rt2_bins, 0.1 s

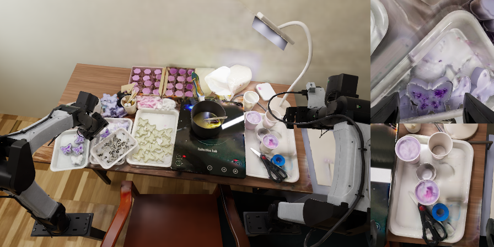R 278 -445 301, 47 -1 -88, -2 -100 0, 98. L 371 307 68, 30 -7 -95, 67 -69 26, 57. Camera -119 -38 916, 53 -3 -85, -1 -100 3

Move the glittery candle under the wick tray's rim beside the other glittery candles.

0 128 128 128 128 128 128 0 129 128 124 128 129 128 104
